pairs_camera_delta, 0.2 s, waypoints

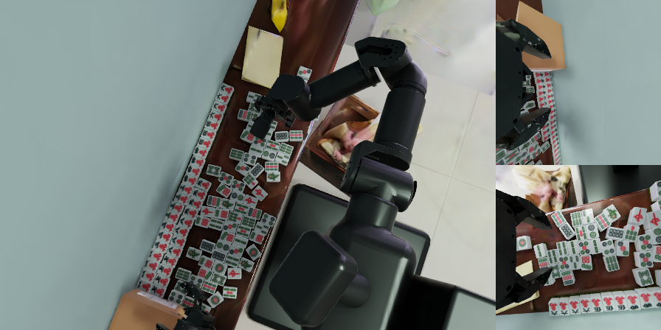R 88 -164 1464, 0 15 99, -86 -51 8, 66. L -226 371 1178, -72 -31 62, 49 -86 13, 82. Camera 1489, 0 -15 -99

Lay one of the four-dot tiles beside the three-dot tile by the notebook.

R: position x=-30 y=+47 z=-8 rotation rx=-0.6 ry=-0.1 rz=+0.5 grip=-1
